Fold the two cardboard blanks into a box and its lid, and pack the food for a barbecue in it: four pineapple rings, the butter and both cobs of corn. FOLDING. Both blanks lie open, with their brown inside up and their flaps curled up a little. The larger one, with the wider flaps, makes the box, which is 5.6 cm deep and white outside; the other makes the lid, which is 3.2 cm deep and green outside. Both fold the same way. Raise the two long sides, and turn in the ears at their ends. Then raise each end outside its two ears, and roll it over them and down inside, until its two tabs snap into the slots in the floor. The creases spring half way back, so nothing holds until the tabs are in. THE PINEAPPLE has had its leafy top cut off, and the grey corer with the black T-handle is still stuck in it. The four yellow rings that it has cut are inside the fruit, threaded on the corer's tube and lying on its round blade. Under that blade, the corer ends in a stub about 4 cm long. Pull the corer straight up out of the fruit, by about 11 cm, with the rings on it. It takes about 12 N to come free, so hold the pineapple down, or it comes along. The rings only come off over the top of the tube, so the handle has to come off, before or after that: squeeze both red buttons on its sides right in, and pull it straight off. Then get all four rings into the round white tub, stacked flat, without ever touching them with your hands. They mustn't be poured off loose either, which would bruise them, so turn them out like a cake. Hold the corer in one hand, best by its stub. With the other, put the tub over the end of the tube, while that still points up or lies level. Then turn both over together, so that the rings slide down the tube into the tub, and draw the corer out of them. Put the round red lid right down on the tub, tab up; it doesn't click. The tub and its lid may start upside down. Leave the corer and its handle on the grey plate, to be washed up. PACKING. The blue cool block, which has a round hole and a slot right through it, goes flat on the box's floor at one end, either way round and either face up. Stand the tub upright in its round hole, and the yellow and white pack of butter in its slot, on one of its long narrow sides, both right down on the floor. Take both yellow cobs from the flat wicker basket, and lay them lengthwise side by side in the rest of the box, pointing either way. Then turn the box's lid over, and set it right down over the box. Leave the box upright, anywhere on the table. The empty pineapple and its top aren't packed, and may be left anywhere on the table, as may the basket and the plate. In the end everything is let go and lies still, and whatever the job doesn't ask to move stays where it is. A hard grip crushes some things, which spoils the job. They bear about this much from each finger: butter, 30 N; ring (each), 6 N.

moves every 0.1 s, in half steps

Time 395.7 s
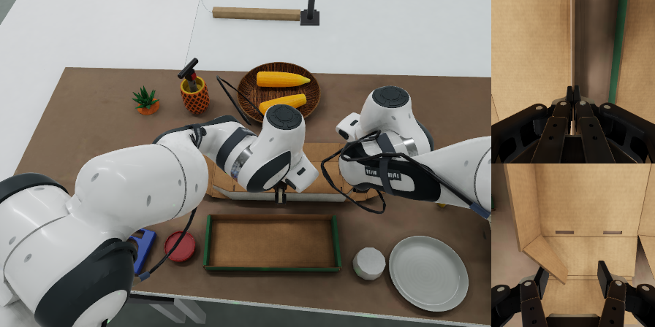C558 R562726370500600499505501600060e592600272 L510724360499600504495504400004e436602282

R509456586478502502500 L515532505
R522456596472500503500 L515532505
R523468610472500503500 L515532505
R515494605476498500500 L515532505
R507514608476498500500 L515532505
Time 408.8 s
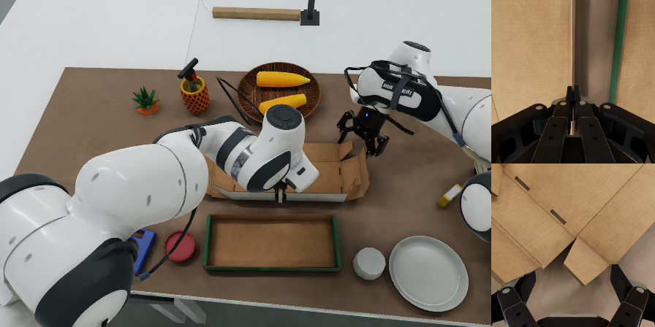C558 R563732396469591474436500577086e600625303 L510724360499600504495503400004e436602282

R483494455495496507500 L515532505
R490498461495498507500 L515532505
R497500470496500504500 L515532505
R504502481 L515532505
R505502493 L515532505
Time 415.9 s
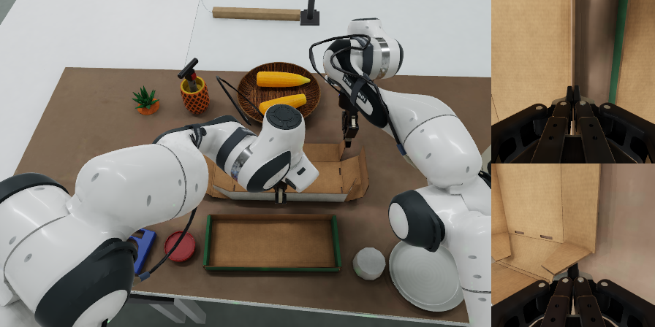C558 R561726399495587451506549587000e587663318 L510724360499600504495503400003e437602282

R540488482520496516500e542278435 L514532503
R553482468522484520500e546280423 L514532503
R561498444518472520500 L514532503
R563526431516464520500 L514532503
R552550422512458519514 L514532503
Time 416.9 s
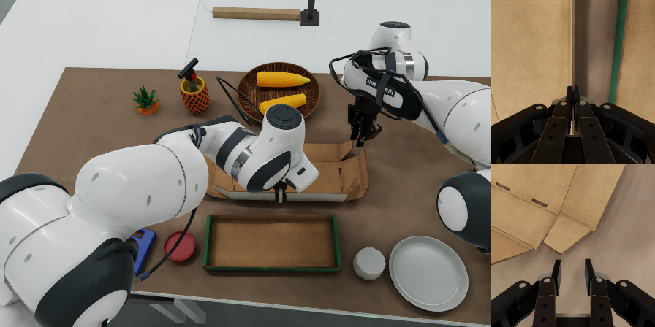C558 R568727403490595472464523590036e595631307 L510724360499600504495503400003e437602282

R491514489509448507539 L514532503
R491516493507448507529 L514532503
R491524495505454506537 L514532503
R492528497504460504528 L514532503
R494528499502466504516 L514532503
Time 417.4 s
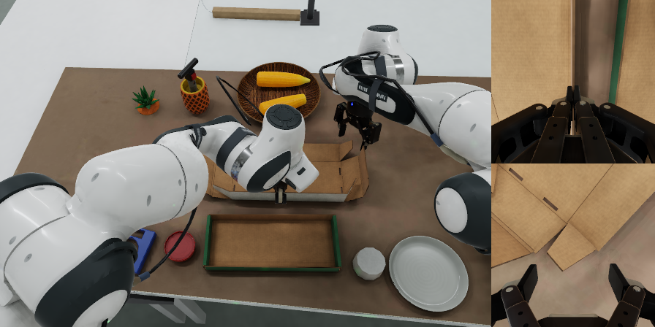C558 R565728402494596471442520579083e594632307 L510724360499600504495503400003e437602282

R496528500500476502500 L514532503
R498526500500482500500 L514532503
R500524498498488498500 L514532503
R500524496496488498500 L514532503
R502518496496490498500 L514532503
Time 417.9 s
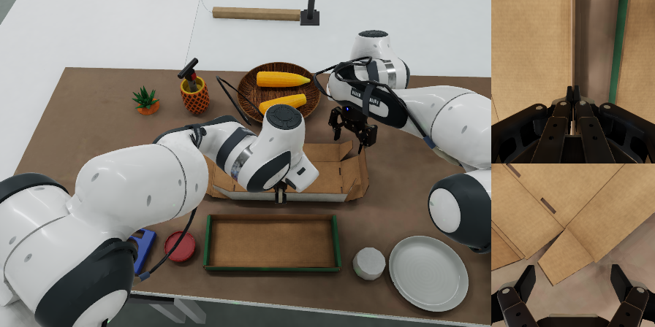C558 R563732401497595470435521573087e592634309 L510724360499600504495503400003e437602282

R504512496496492498500 L514532503
R508506497498494498500 L514532503
R508504497498494500500 L514532503
R510502497498494500500 L514532503
R510502497498494500500 L514532503
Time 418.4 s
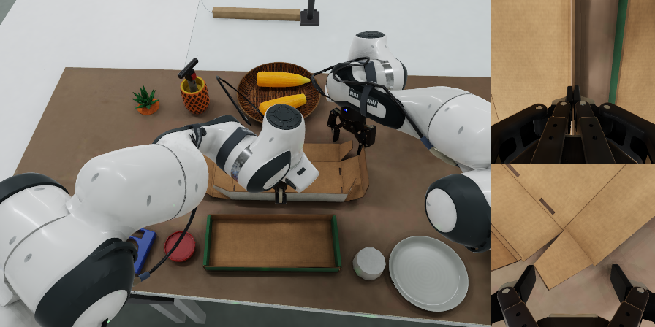C558 R563733401497595469434522572087e592636310 L510724360499600504495503400003e437602282

R508504497 L514532503
R508504497 L514532503
R504502500 L514532503
L514532503
L514532503
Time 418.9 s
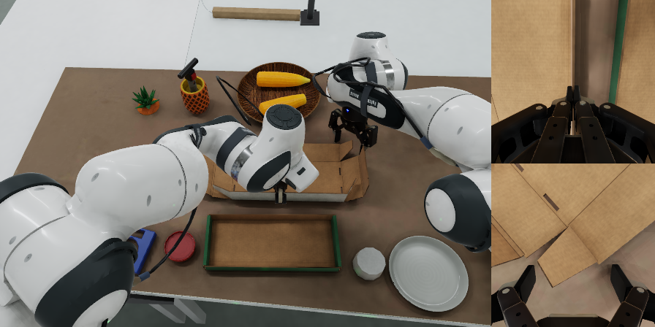C558 R564734401498595468432522570087e592636310 L510724360499600504495503400003e437602282

L514532503
L514532503
L514532503
L514532503
L514532503
L514532503
L514532503
R497500492 L514532503
R499500486 L514532503
R498500480 L514532503
R495500474 L514532503
R497500468 L514532503
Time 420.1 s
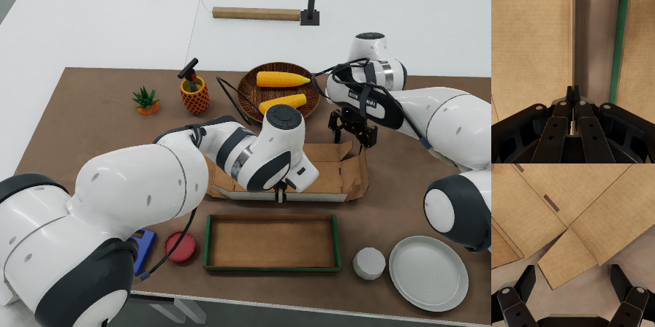C558 R564734400499595468432523570087e592636310 L510724360499600504495503400003e437602282

R497498466502500502500 L514532503
R495496468 L514532503
R495496468 L514532503
R495494468 L514532503
R495492470 L514532503
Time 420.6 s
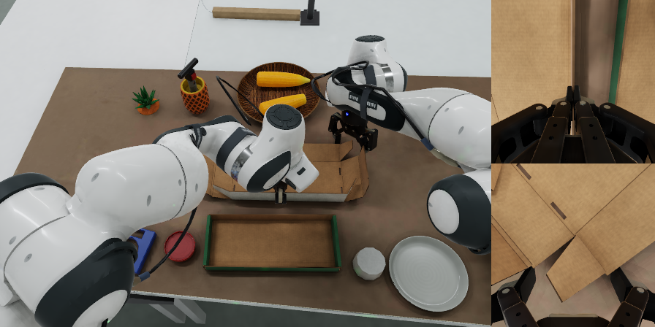C558 R564734397499594467432524570087e592633308 L510724360499600504495503400003e437602282

R495488470 L514532503
R495490472 L514532503
R495492472 L514532503
R495494472 L514532503
R495496474 L514532503
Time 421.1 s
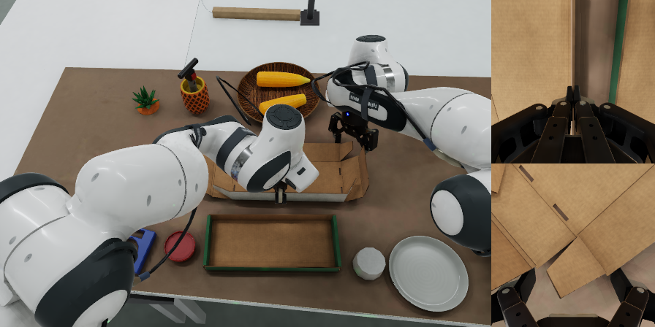C558 R564733397499595468432523570087e592631307 L510724360499600504495503400003e437602282

R495498474 L514532503
R495498474 L514532503
R497500474 L514532503
R499504474 L514532503
R500512476 L514532503
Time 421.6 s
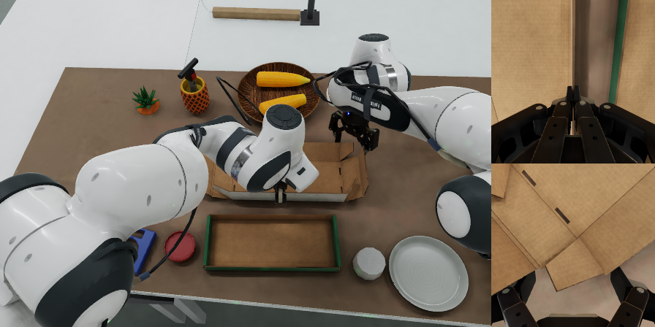C558 R563731396498596471432520571087e592628305 L510724360499600504495503400003e437602282

R500516480 L514532503
R500516484 L514532503
R499514490 L514532503
R500508496 L514532503
R498502504 L515532505
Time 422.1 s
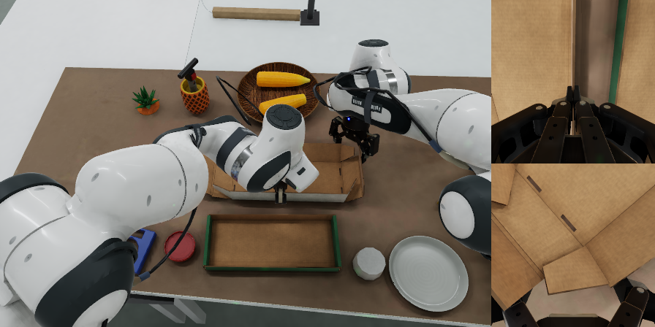C558 R563733393498595469432522570087e593627304 L510724360499600504495503400003e437602282

R499498508 L514532503
R501498508 L514532503
R501498508 L515532505
R501498508 L515532505
R501498508 L514532503
R501498508 L514532503
R501498508 L514532503
R501498508 L514532503
R501500506 L514532503
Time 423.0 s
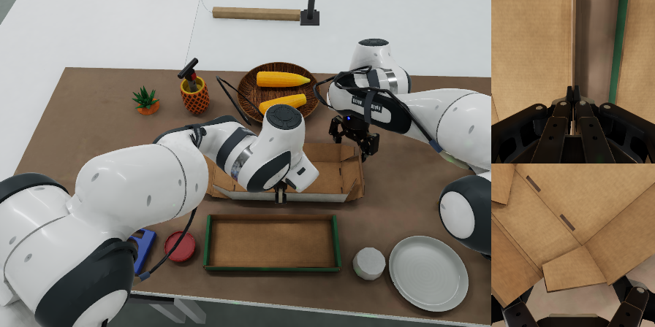C558 R563732393498595469432521570087e593627304 L510724360499600504495503400003e437602282

R500502504 L515532505
R500504502 L514532503
R500504502 L514532503
L514532503
L515532505
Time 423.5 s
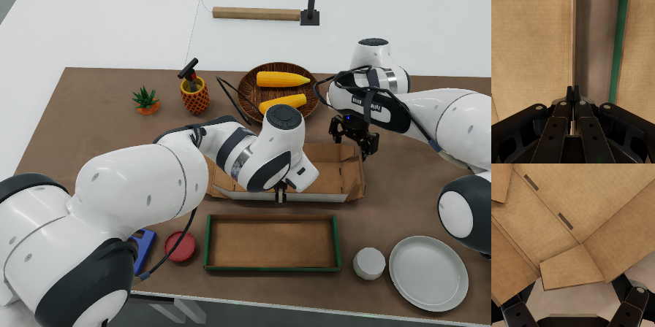C558 R563733394498595469432521570087e593628305 L510724360499600504495503400003e437602282

L515532505
L514532503
L514532503
L514532503
R500500496497504510500 L514532503
R499500492494508525500 L514532503
R497500488492512537500 L514532503
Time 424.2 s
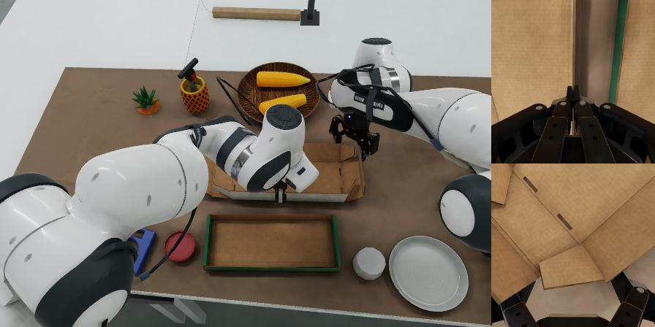C558 R563733394495595468433521571087e594628305 L510724360499600504495503400003e437602282

R496500484492512545500 L514532503
R495496474505508548500 L515532505
R492490465517506549500 L514532503
R489484455526502540491 L514532503
R494476440527498529491 L514532503
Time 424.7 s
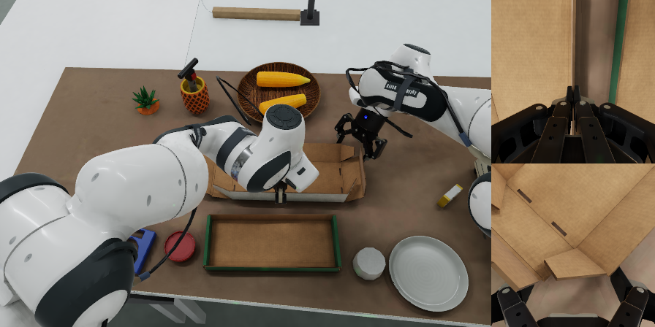C558 R561732393464589472436498577082e603625303 L510724360499600504495503400003e437602282

R497474432520500514492 L514532503
R499476426508504501500 L514532503
R495482432495518492494 L514532503
R492484442486530485494 L514532503
R489486455482542486486 L515532505
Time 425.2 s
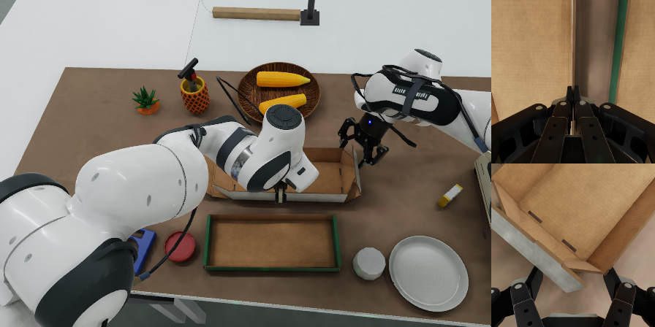C558 R560728387462589476443498582072e604617296 L510724360499600504495503400004e437602282

R490490461480548486492 L514532503
R488492465481552488493 L514532503
R488492465481554490500 L515532505
R489492467483552490500 L514532503
R489492469483550490500 L514532503
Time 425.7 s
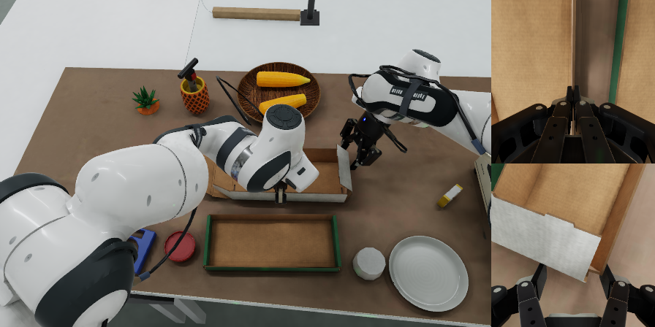C558 R558726386461589476471513595064e602615295 L510724360499600504495503400004e437602282

R489488471474534483500 L514532503
R491486473466520477500 L515532505
R491482475459510472500 L515532505
R490486485457506470500 L514532503
R485498493468514465500 L515532505
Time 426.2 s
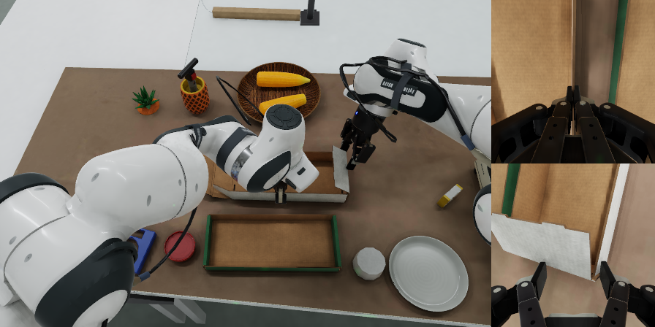C558 R556722382468587464485533593064e599617297 L510724360499600503495503400004e437602282

R482510498480524462500 L515532505
R480516498494530458500 L515532505
R481512494504532457500 L514532503
R483510492514530456500 L514532503
R485512489524528457500 L514532503
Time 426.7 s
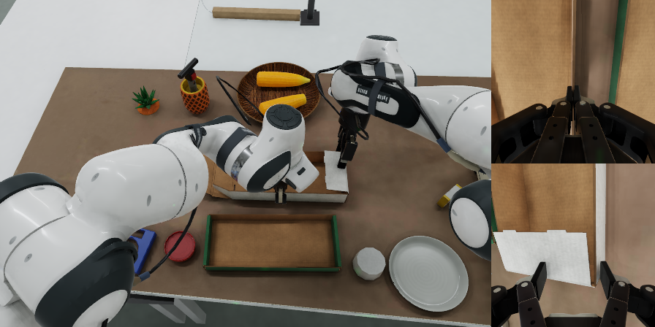C558 R552723384485592463513539591064e592620299 L510724360499600504495503400004e437602282

R494514499525520467507 L514532503
R505514508524514479507 L514532503
R521514508515524488512 L514532503
R535512509509536493506 L514532503
R541510504508548495505 L514532503
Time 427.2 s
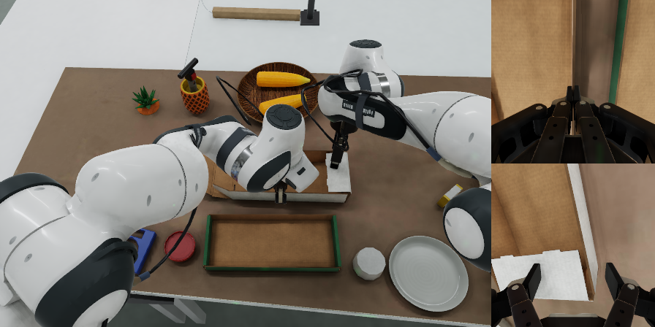C558 R551725386491596472532529590076e589618296 L510724360499600504495503400004e437602282

R534508499506554499500 L514532503
R525504489504558502492 L514532503
R522500484502558504492 L514532503
R520498480501558506493 L514532503
R518498478501560506500 L514532503
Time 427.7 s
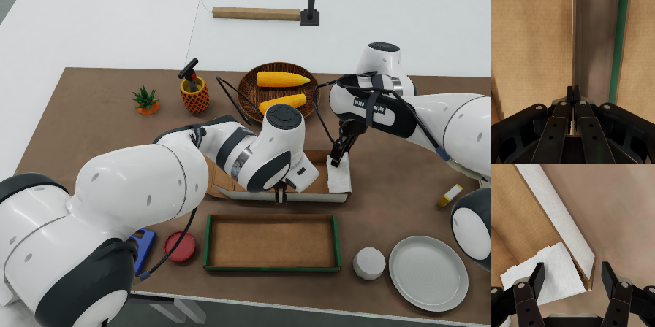C558 R554726387482595475560530574069e591615294 L510724360499600504495503400004e437602282

R518496476501560506491 L514532503
R515496474501560506491 L514532503
R515494472501560506491 L514532503
R517494472502562504500 L514532503
R515494472502562504493 L514532503
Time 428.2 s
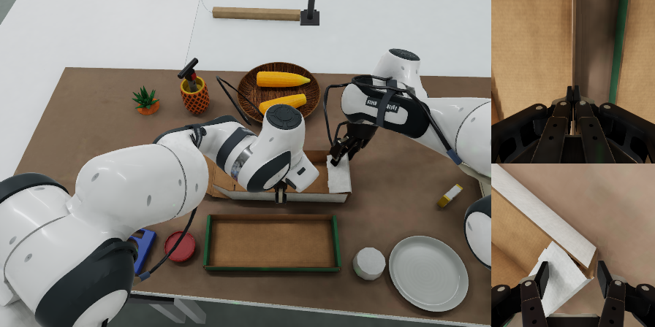C558 R554725385471594481581534547060e592612290 L510724360499600504495504400004e437602282

R511492473504562504493 L514532503
R507492473504562504486 L514532503
R507492473504562504493 L514532503
R507492471504562504486 L514532503
R505492469504562504492 L514532503
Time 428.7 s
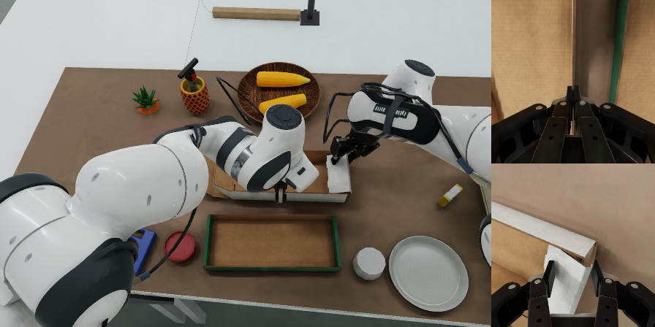C558 R553725385465593492591536518046e593607285 L510724360499600504495504400004e437602282

R505496471503552492481 L514532503
R503498470502544482488 L514532503
R505506473503528468489 L514532503
R503514474504516455500 L514532503
R504520476503508447494 L514532503
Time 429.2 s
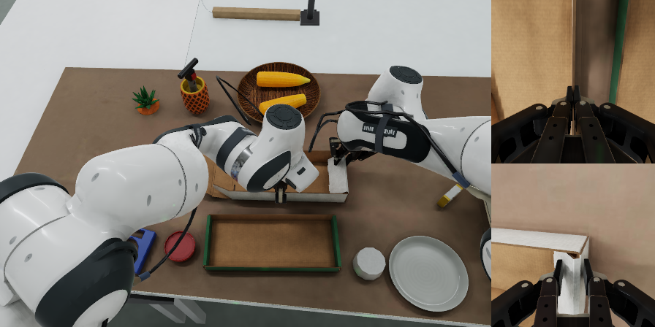C558 R554725384480598500598520495027e590605280 L510724360499600504495504400004e437602282

R506526479501504450494 L514532503
R507522485500502462494 L514532503
R503526486498502478500 L514532503
R503530488497502488500 L514532503
R505534489495502492500 L514532503
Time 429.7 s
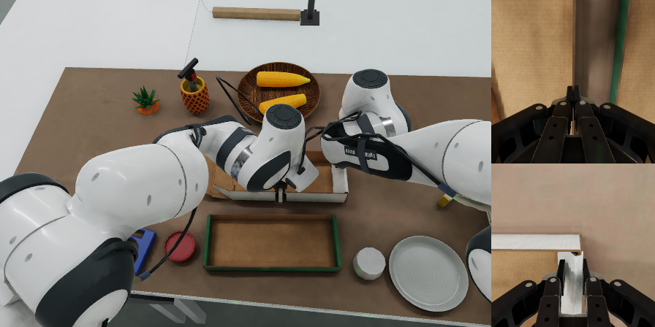C558 R554726383498600502600502494021e586606280 L510724360499600504496504400004e437602282

R505540489495500494500 L514532503
R505536489497500494500 L514532501
R505530491 L514532501
R505520493 L514532501
R506514495 L514532501
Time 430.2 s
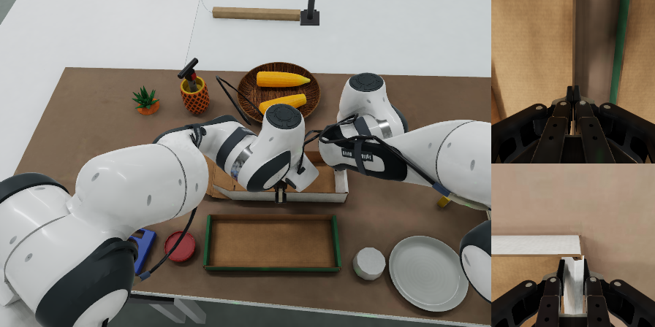C558 R554730383499600500600501493021e585607282 L510724360499600504496504400004e437602282

R504512496 L514532501
R504512496 L514532501
R504512496 L514532501
R504510496 L514532501
R504506498 L514532501
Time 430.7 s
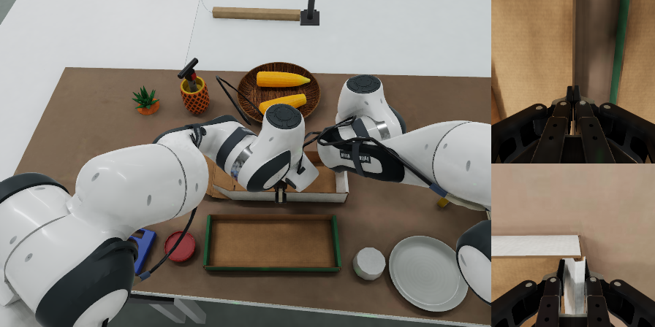C558 R555731382501600500600499493021e584607282 L510724360499600504496504400004e437602282

R504504498 L514532501
L514532501
L514532501
L514532501
L514532501
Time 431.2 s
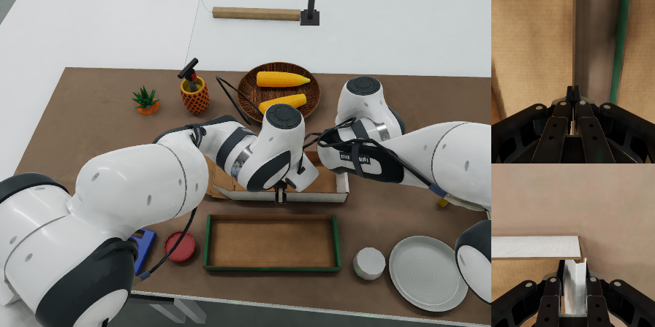C558 R555732382501600501600499493021e584607282 L510724360499600504496504400004e437602283

L514532501
R502496498 L514532501
R502496498 L514532501
R502494498 L514532501
R506496497498500500479 L514532501
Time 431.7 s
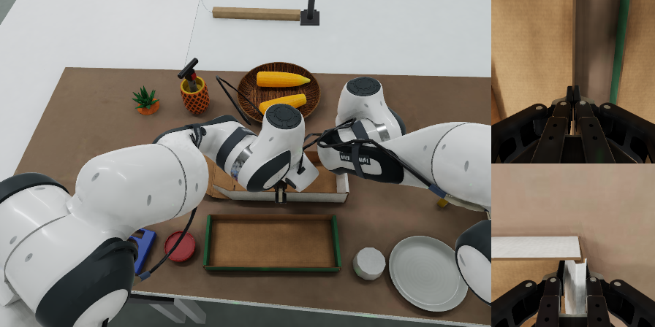C558 R555732382501600501600499493021e584607282 L510724360499600504496504400004e437602283

R508496497498500500479 L514532501
R508496497498500500480 L514532501
R498494496498498502491 L514532499
R498494496498498502491 L512532499
R498494496498498502491 L512532499
R498496496 L512532499
R498496496 L512532499
R498496496 L512532499
R498496496 L512532499
R498496496 L512532499
R498496496 L512532499
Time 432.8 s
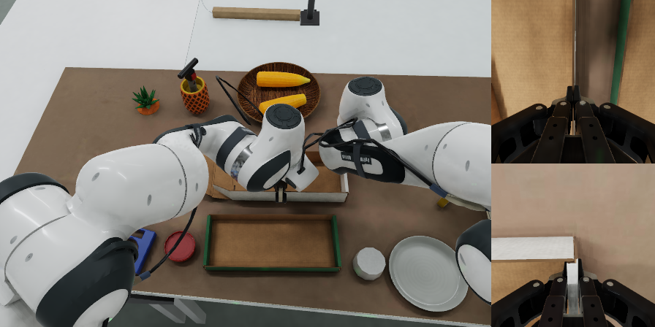C558 R556732382501600501600499493009e585607282 L510724360499600504496504400004e437602283

R498496496 L512532499
R498496496 L512532499
R498496496 L512532499
R498496496 L512532499
R498496496 L512532499
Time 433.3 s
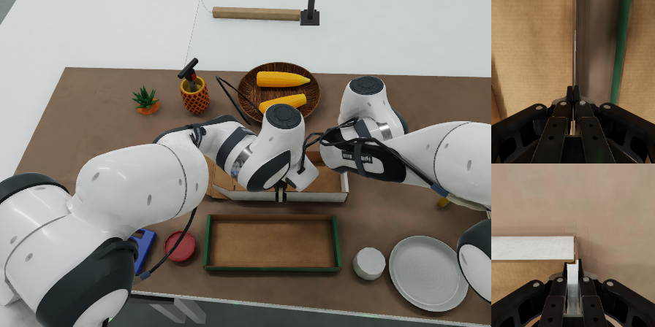C558 R556731382500600500600500494009e585607282 L510724360499600504496504400004e437602283

R498498496 L512532499
L512532499
L512532499
L512532499
R498508498 L506516499
R498514498 L500500500
R498522500 L500500500496500498515
R498528500 L500500500496500498515
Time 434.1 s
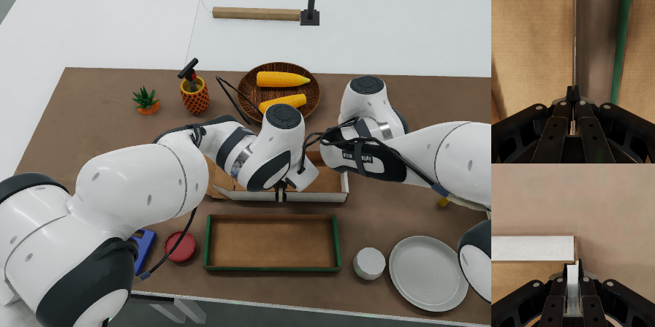C558 R556731382500600500600500494009e585607282 L510724360499600504496504400010e436602282

R498528500 L476482502496500498515
R503524506 L454464503
R507522509 L434446501
R507522509 L439448496
R507522509 L439450490498486496494
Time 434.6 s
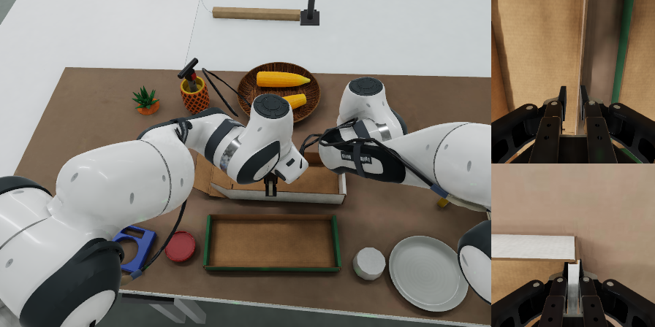C558 R555732381499600499600501494009e585607282 L504719363499600503497503400018e433600281

R509522509 L438454486498472496494
R509522509 L444464480496458496488
R507522509 L448468479496450496494
R507522509 L454474479496446496489
R507522509 L458478478496444496494
